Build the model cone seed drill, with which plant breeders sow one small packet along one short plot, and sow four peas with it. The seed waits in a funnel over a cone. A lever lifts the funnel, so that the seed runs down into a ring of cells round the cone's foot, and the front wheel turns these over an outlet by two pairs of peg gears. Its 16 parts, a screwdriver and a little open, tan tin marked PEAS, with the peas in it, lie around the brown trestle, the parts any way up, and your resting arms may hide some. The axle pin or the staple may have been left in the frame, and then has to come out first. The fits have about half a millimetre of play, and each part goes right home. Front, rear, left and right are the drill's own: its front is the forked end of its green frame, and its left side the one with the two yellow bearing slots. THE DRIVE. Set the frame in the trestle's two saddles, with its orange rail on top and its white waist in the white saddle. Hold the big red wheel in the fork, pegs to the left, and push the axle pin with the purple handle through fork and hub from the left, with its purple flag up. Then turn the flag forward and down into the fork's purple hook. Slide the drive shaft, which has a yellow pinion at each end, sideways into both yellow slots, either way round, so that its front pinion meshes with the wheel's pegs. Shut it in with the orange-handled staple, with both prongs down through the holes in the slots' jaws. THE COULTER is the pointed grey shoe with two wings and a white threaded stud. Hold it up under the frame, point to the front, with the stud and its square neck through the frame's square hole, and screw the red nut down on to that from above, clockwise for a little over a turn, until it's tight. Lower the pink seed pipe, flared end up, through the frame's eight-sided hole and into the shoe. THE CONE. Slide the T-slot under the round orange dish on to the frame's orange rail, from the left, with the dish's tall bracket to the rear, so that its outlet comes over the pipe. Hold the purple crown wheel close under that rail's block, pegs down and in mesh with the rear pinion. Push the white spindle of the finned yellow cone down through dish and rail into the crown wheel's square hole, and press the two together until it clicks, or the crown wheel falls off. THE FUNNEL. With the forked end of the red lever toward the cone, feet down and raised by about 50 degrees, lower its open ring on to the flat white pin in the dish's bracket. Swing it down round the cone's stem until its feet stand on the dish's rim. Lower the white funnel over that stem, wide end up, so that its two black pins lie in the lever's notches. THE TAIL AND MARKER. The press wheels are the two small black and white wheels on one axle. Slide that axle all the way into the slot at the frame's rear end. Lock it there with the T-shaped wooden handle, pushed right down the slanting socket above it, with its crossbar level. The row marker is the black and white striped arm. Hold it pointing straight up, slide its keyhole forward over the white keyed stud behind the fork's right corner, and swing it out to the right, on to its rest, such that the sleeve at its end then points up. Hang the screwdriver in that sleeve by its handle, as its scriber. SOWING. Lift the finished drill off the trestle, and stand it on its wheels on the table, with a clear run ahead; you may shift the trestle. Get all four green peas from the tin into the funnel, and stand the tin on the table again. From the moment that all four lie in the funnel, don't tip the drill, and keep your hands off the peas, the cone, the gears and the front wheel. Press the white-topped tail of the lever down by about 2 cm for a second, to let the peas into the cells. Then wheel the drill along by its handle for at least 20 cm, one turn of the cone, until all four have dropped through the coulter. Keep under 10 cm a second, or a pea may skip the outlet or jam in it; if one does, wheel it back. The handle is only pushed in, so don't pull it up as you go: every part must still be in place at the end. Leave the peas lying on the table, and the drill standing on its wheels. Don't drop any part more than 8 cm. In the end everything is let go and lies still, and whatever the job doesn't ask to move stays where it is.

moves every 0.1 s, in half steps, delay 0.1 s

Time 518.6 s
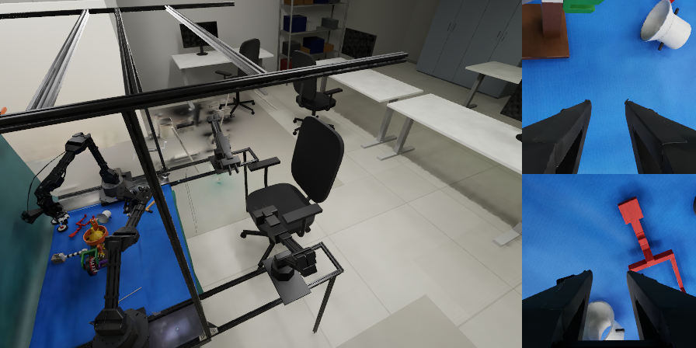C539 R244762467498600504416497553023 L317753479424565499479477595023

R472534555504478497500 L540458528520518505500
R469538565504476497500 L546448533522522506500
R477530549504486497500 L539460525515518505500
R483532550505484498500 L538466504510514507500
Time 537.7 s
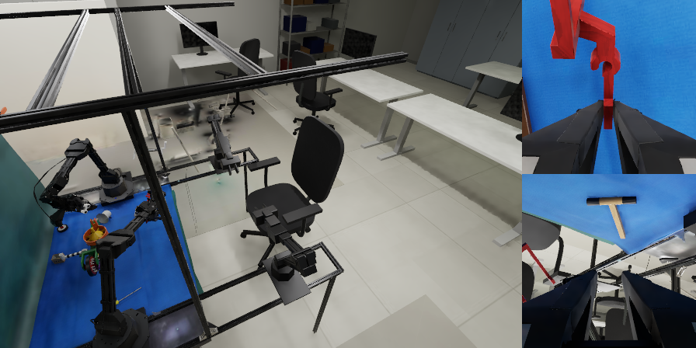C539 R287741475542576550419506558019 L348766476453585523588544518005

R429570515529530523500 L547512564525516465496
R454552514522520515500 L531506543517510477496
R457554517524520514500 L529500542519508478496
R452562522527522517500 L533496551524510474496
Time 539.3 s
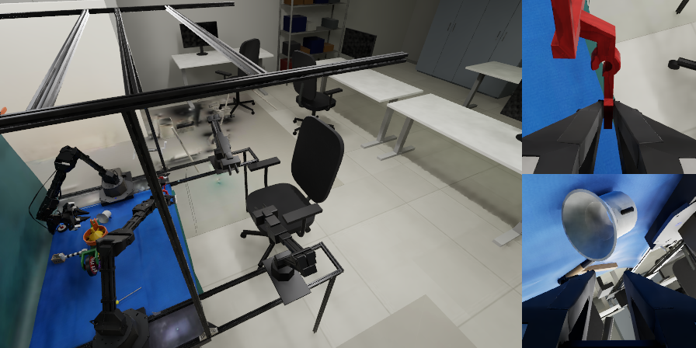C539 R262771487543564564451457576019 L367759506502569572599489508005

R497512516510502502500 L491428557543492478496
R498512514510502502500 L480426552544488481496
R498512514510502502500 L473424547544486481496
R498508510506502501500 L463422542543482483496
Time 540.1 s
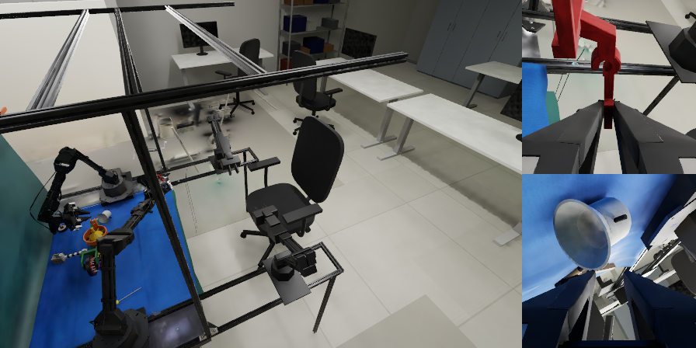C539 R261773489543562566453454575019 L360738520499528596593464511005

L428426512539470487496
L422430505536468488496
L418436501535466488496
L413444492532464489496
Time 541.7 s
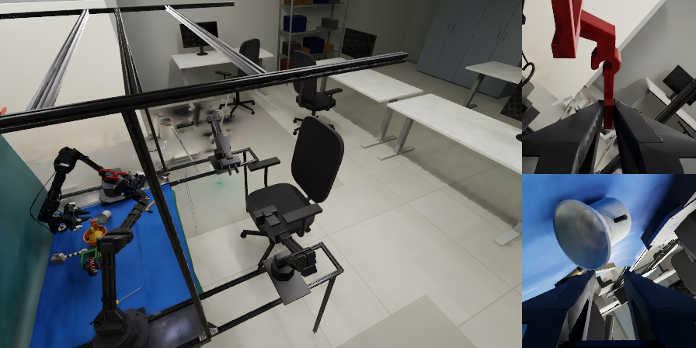C539 R261773489544561566453453575019 L319717511438486577565435540005

L434498453508464493496
L447496462506472496496
L447504457504470495496
L441506448503464493496
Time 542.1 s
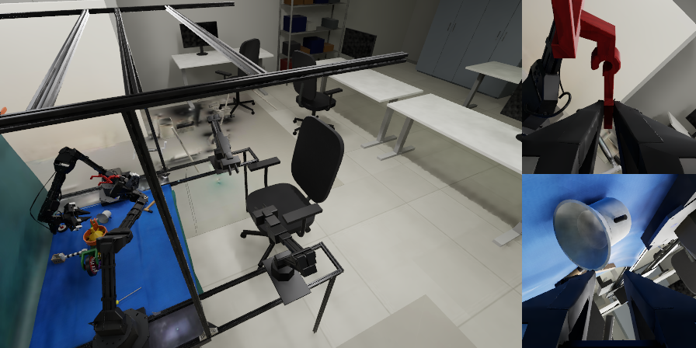C539 R261773489544561566453453575019 L311717505426485565555431547005

L455504459503472495496
L451508453502468492496
L449514445500464491496
L459508456501472494496
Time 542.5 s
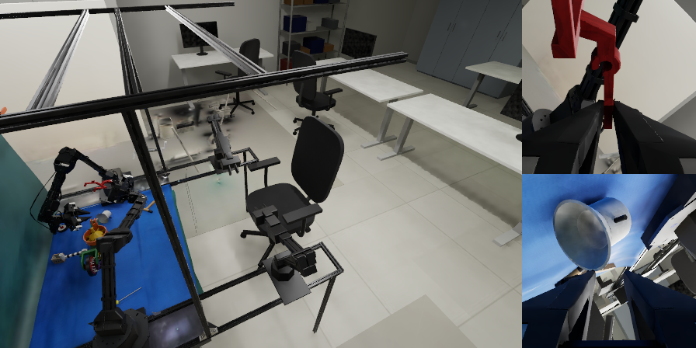C539 R261773489544561566453453575019 L303719496413489548540427556005

L457514451499470493496
L456520439498464490496
L467514453497472492496
L468518450495470491496
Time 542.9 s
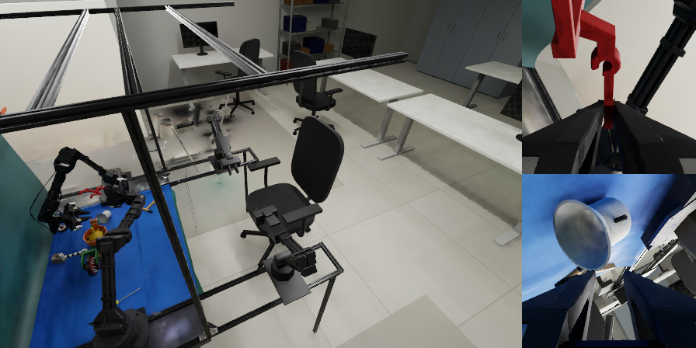C539 R261773489544561566453453575019 L297722487406494533526425561005

L466524440494466489496
L468532427492460485496
L468534423490456484496
L475536422490456484496
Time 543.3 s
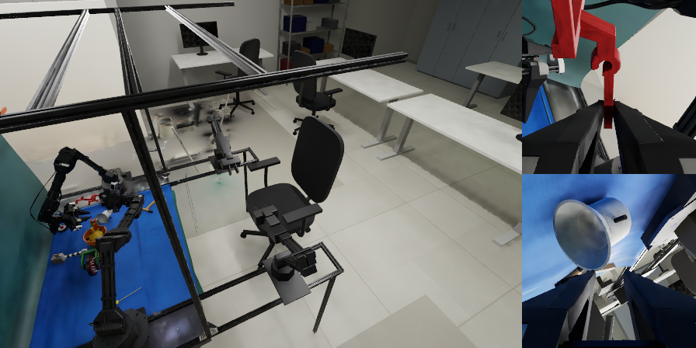C539 R261773489544561566453453575019 L293727476401503512506426567005

L481538423489458481496
L488540428489462481496
L491540438489468481496
L494534451490476484496
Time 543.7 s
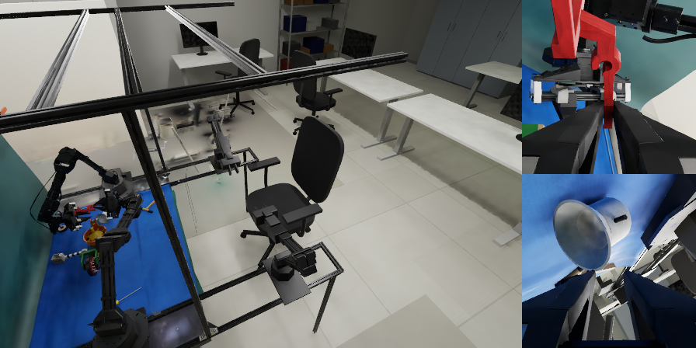C539 R261773489544561566453453575019 L291733466401512491485430570005

L497532468493482488496
L497530479494488490496
L497532483494492493496
L497524488496494494496
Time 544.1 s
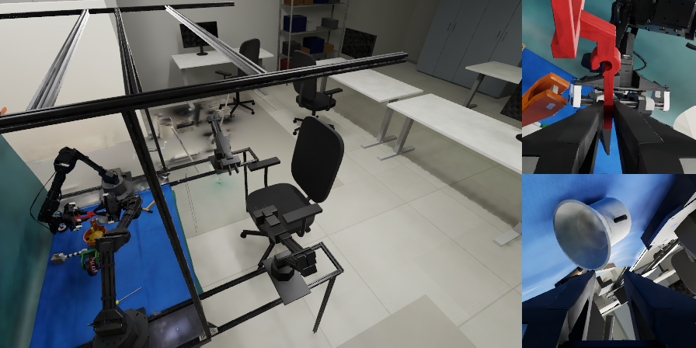C539 R261773489544561566453453575019 L292739461404519482474433569005

L496524489495496496496
L495524491495496497496
L495524491494498499496
L495526491494498499496
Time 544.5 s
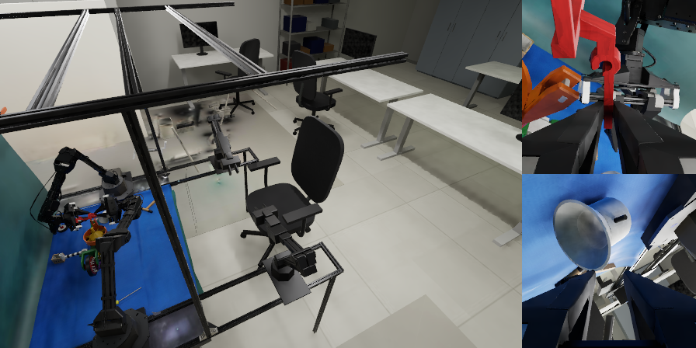C539 R261773489544561566453453575019 L292741460404520481472433569005

L495526491494498499496
L494520493494498499496
L494516493494498499496
L494510493
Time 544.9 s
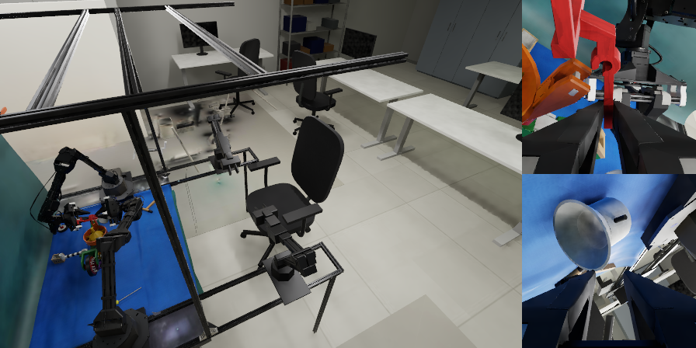C539 R261773489544561566453453575019 L292743460404520480472434570005

L494508493
L494508493
L496506494
L498506495
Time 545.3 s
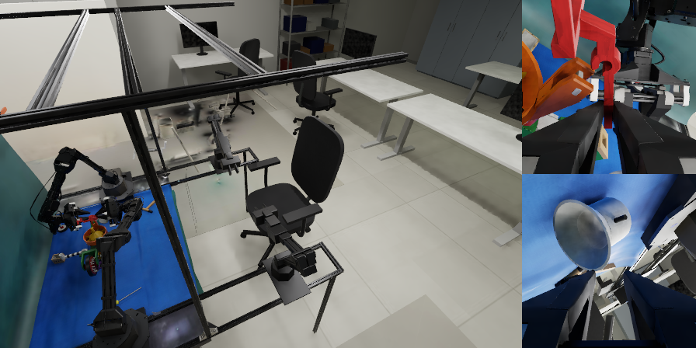C539 R261773489544561566453453575019 L292744460404520480471435570005

hold
hold
hold
hold
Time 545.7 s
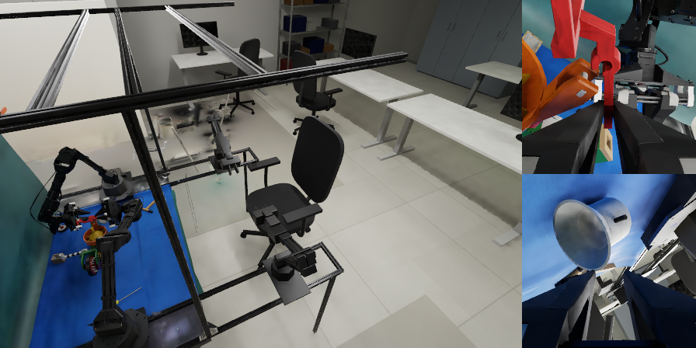C539 R261773489544561566453453575019 L291745459404520479471436571005

hold
L498502499
L497506501
L497510501
L497512501
L499512502
L499512502
L499514502
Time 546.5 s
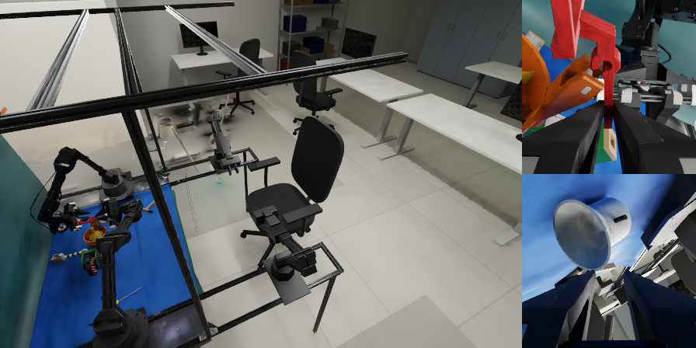C539 R261773489544561566453453575019 L291746459404520479471436571005

L499516502
L499516502
L499516502
L499516502
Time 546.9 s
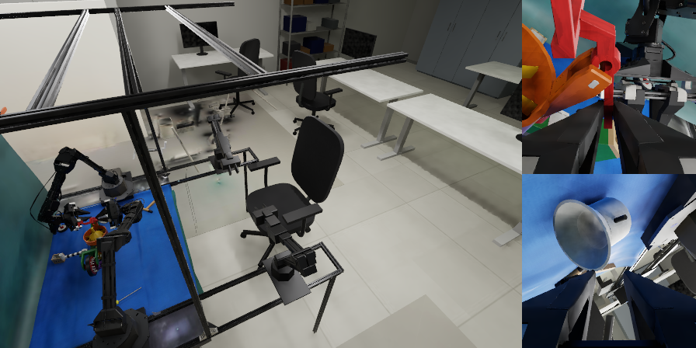C539 R261773489544561566453453575019 L291748459404520479471436571005

L500514500
L500510500
L499506502
L499504502
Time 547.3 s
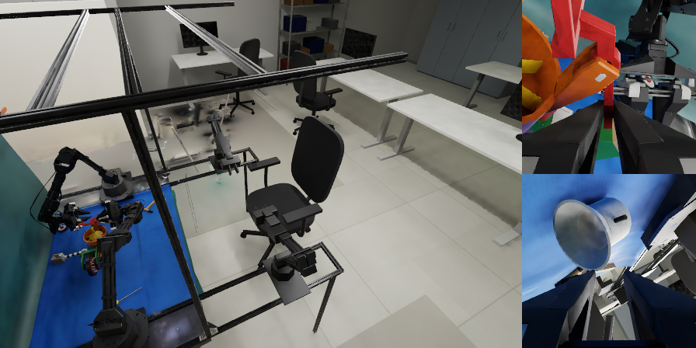C539 R261773489544561566453453575019 L291749459404520479471436571005

L499504502
hold
hold
hold
hold
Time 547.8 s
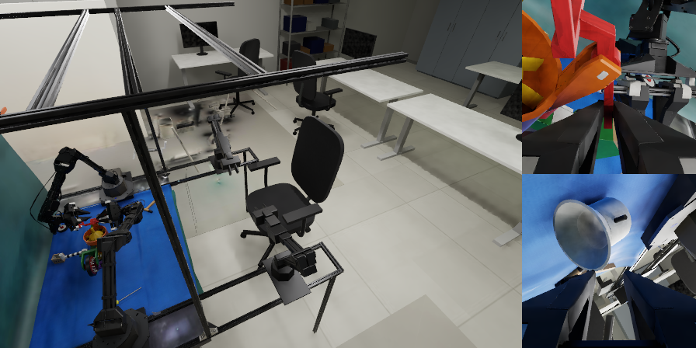C539 R261773489544561566453453575019 L291750459404520479471436571005

hold
hold
hold
L498500499
L500502500
L500504500
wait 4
L499500502508500502496
L498498504515500505496
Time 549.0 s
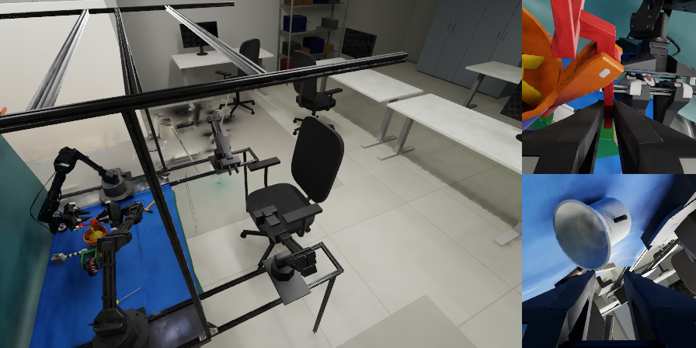C539 R261773489544561566453453575019 L291750459404520479471435570005

L497496505519500507496
L498494504520500509496
L498494504520500509496
L498494504520500509496
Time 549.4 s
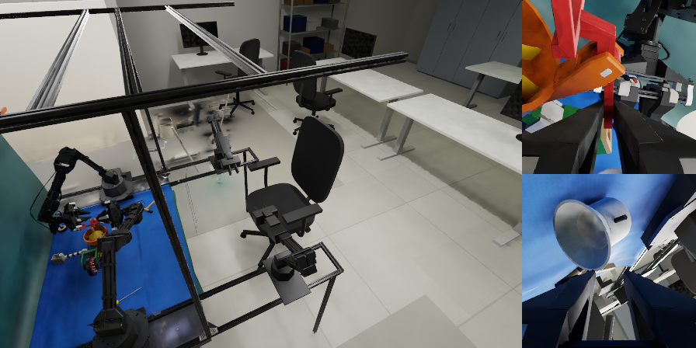C539 R261773489544561566453453575019 L290750460403517482475424560005

L500492504521500508496
L500492504521500508496
L500492504520500509496
L501492503520500509496
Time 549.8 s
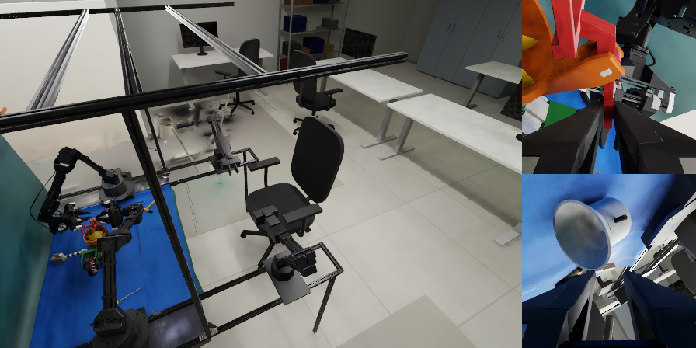C539 R261773489544561566453453575019 L290749461402514483479415549005

L501492503520502509496
L500490504522502510496
L501490503523502508496
L499490502523500508496
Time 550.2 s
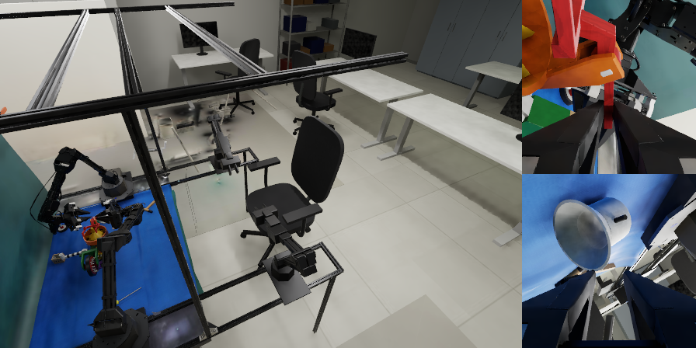C539 R261773489544561566453453575019 L290747462402509485486408537005

L500490500521500508496
L500490500521500508496
L502490501521500508496
L502488501523500508496
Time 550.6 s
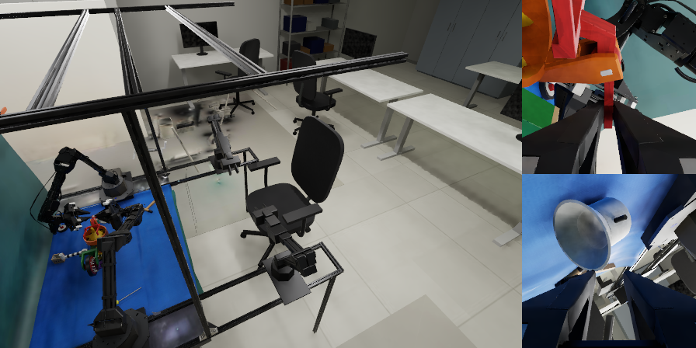C539 R261773489544561566453453575019 L289746462401506487490404526005

L502488501523500508496
L502490501521500508496
L503490499520500509496
L501490498520500509496
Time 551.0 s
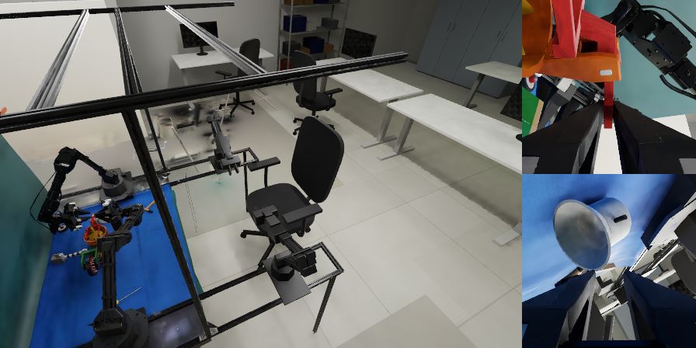C539 R261773489544561566453453575019 L289745463401503487496401510005

L502490501518502509496
L502492501514502507496
L503494499509500504496
L502496501
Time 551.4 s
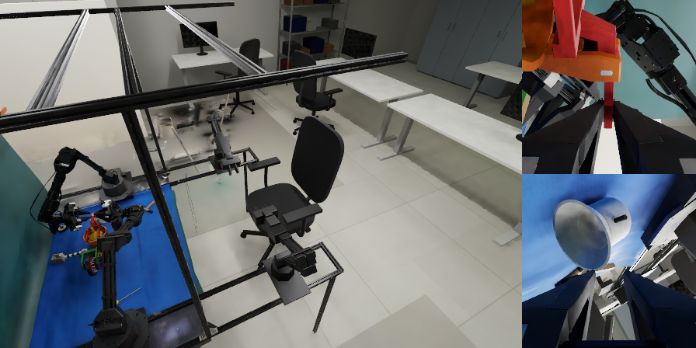C539 R261773489544561566453453575019 L289744463401499488500400502005

L502496501
hold
R507514508498500499513 L502498501502502501520
R514530518497500501513 L502498501502502501520
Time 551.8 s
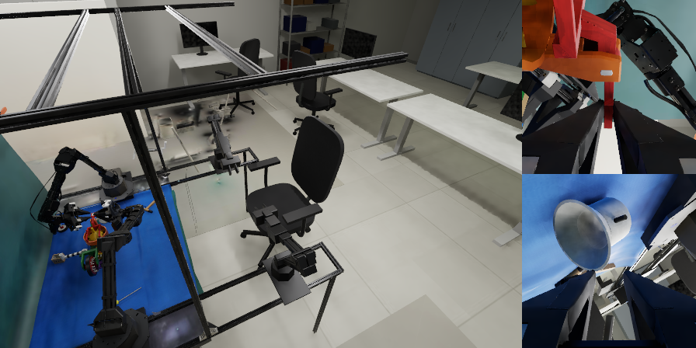C539 R261773490544562566453453575025 L289744463401499487501400500010

R511524514497500501507 L502496501500500500514
R514518518 L516494503
R517516519499496497500 L527494504
R517516519 L533494505
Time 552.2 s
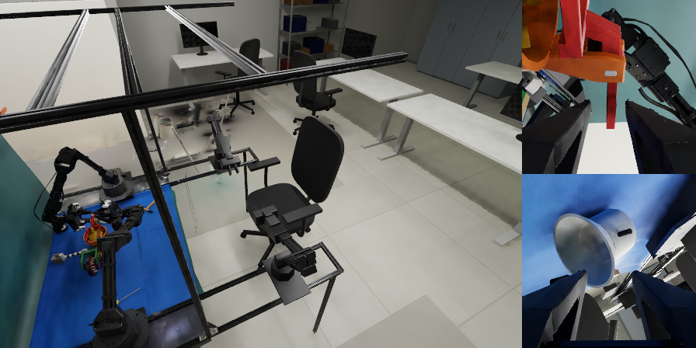C539 R263777492544562565454453576031 L290744462401499487501400500023

R512508512 L528494507
R510506511501498498500 L524496505
R510504511 L521496503
R511506514 L522496504
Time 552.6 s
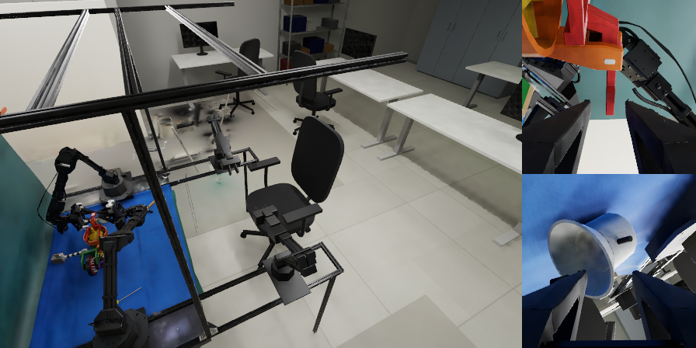C539 R264779495544561566453453575031 L294744463401499487501400500023

R512506512 L522496506
R509504509 L517498506
R509502509 L511498505
R509502509501498498500 L507498503
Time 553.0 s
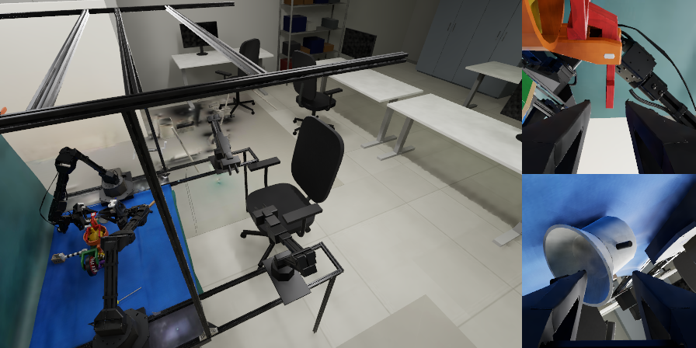C539 R266781497544561566453453575031 L296744463401499487501400500023

R508500506 L505498503
R506498505 L505498504
R505498503 L505498504
R504498502 L504500502
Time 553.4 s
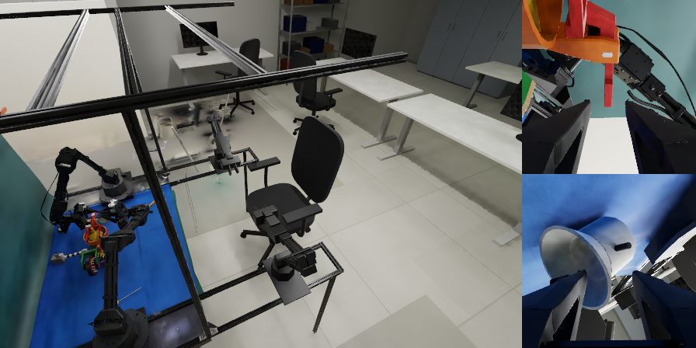C539 R266781498544560567453452574031 L296744464401499487501400500023

R504498500
R504498500
hold
hold
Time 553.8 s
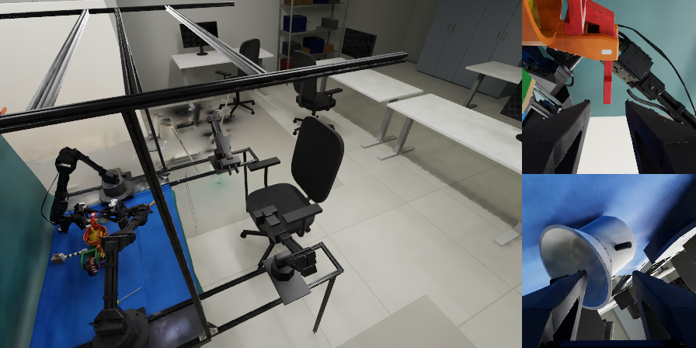C539 R267781498544560567453452574031 L297744464401499487501400500023

hold
R498498499498500499469
R498498499498500499469
R500498500500500500483
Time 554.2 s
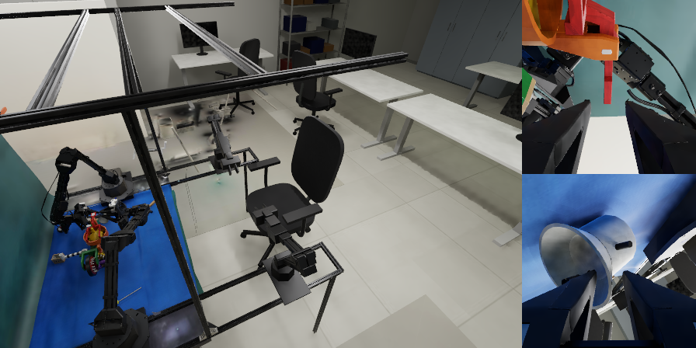C539 R267781498544560567452453574010 L297744464401499487501400500023

hold
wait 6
R499494502 L480480504503506499500
R499490502 L459458507509510500500
R499488502503500499499 L452446504512510499500
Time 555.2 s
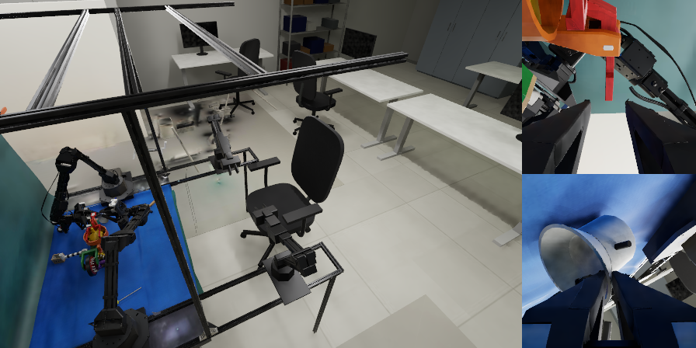C539 R267780498544560567452453574002 L296744465401500490500400500023

R499488502 L443424493515510501500
R499488502 L443412489516510503500
R498486499 L447406490515510505500
R499490497 L460428490514506504500
